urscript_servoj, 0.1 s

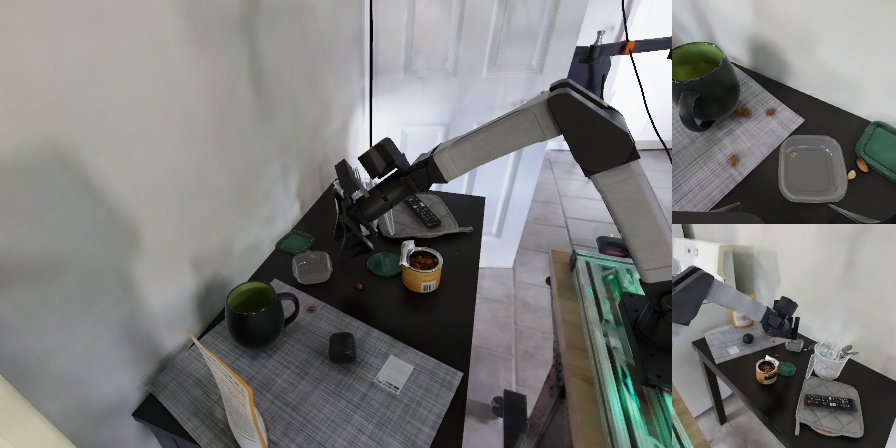R joints -5 126 91 -5 -28 -24, 566 11 96, 72 41 -57, 51 -86 3, 74. Camera 312 565 555, 36 -76 -55, -92 -40 -5
servoj([-0.0955, 2.1972, 1.5931, -0.0917, -0.4947, -0.4138])
rq_move(0)

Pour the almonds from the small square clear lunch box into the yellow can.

servoj([-0.1018, 2.1495, 1.5656, -0.0920, -0.5059, -0.4188])
